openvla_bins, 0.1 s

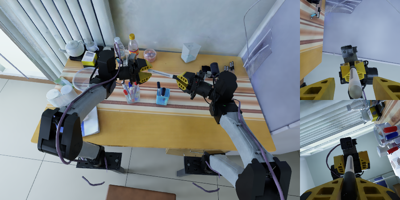R 124 -91 665, -83 -44 34, -11 73 67, 13. L -3 -127 683, 97 -13 18, 6 -62 -78, 43. Camera 826, 1 -47 -88

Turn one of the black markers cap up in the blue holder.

130 128 129 126 133 126 20 121 127 131 125 119 125 104
